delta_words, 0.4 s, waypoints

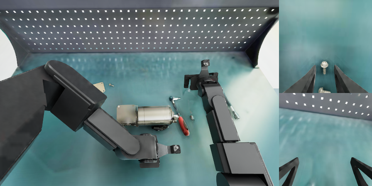R 289 503 395, 8 52 85, 99 -14 -1, 99. L 44 559 46, 16 99 1, 3 0 -100, 34. Base. Camera 578, 0 86 51, 100 0 0

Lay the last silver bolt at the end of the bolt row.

R right 0 tipaway 0 open 1 L left 39 up 38 near 7 tipaway 7 cw 1 tipright 2 open 1 B500500499
